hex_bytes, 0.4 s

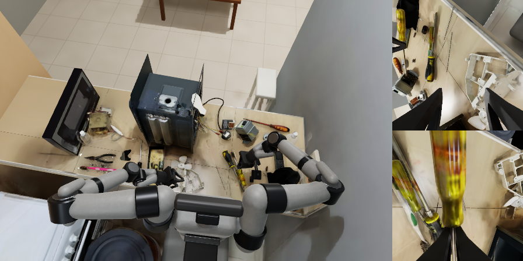R 233 1120 391, -45 88 -18, -88 -46 -9, 4. L -57 1065 296, 73 68 1, -63 68 -37, 42. Camera 1242, 2 89 46, 100 -2 0

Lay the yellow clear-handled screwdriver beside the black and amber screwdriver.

833ABC8FA5768A482CFFF8008008067F881280B872
